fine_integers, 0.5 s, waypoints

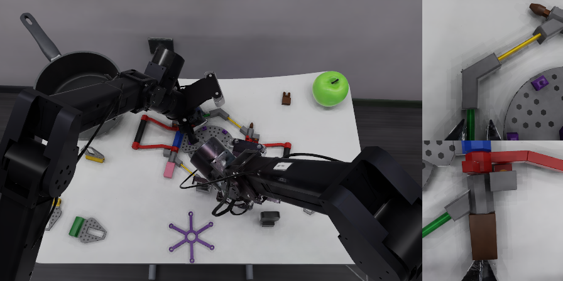R 279 -80 17, 23 -7 -97, -26 -97 0, 0. L 463 -7 13, 16 -56 -81, -96 -29 1, 15. Camera 19 -13 841, 42 -2 -91, 0 -100 2
27917,-8039,1670,30567,-4066,3672,0,46271,-668,1291,21528,-16012,6822,1523

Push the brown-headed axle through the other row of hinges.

27915,-7929,1751,30636,-4110,3663,37,46251,-931,1463,21348,-16042,6935,1610
